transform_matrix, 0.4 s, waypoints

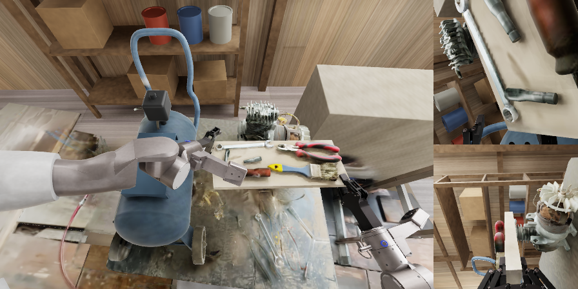R 373 -346 257, 97 26 -1, -1 2 -100, 19. L 488 30 273, 63 -32 -71, -61 36 -70, 70. Camera 145 3 800, 54 3 -84, 2 -100 -2
right matrix: 0.257 -0.012 0.966 0.373 -0.966 0.017 0.257 -0.346 -0.019 -1.000 -0.007 0.257; gripper: 0.019
left matrix: -0.482 -0.613 0.626 0.488 -0.876 0.359 -0.322 0.030 -0.027 -0.704 -0.710 0.273; gripper: 0.070

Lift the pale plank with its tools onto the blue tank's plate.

right matrix: 0.304 0.010 0.953 0.385 -0.953 0.012 0.304 -0.327 -0.009 -1.000 0.014 0.288; gripper: 0.000
left matrix: -0.466 -0.617 0.634 0.487 -0.885 0.339 -0.320 0.041 -0.017 -0.710 -0.704 0.297
